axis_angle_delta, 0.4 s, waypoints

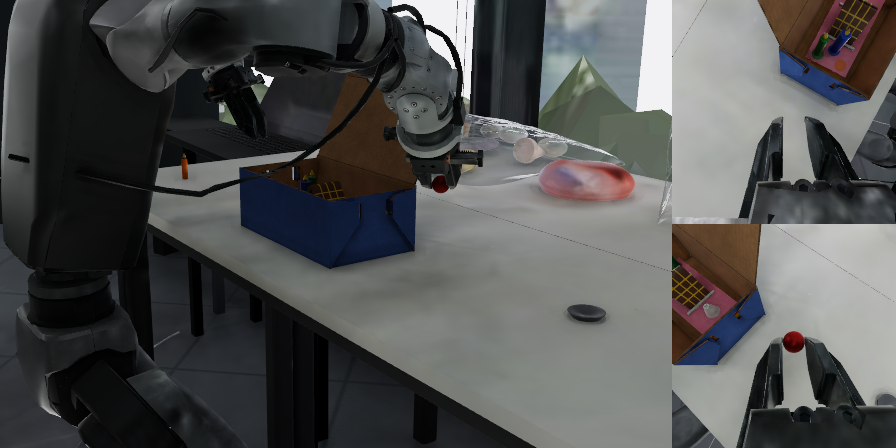R 306 -195 109, 56 45 -70, 65 -76 3, 19. L 284 180 113, 26 -46 -85, -88 -48 0, 20. Camera -313 -909 326, 54 80 -27, 83 -56 0

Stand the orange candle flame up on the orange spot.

right position: -2.1 9.9 2.2; rotation: -0.16 0.18 0.97 20.4; gripper: 0.5
left position: -1.1 11.2 -1.7; rotation: -0.01 -0.03 1.00 21.0; gripper: 2.5
